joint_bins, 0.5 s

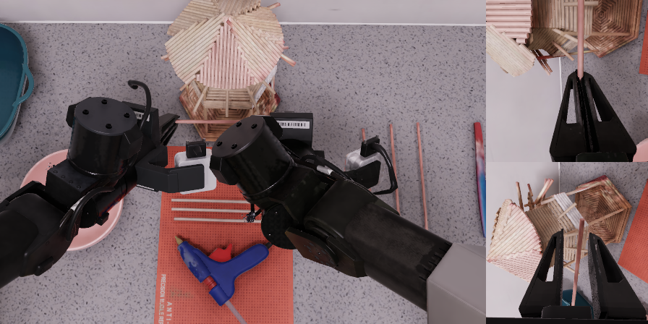R joints 48 115 -93 24 -42 123, 399 -60 197, 75 -7 -65, -66 -1 -75, 19. L joints -33 105 -65 -8 5 73, 412 88 179, 68 -39 -62, -67 1 -74, 3. Camera 149 7 857, 30 -2 -95, 0 -100 2

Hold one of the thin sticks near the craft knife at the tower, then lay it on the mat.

95 100 168 115 202 61 54 128 139 117 176 114 106 0
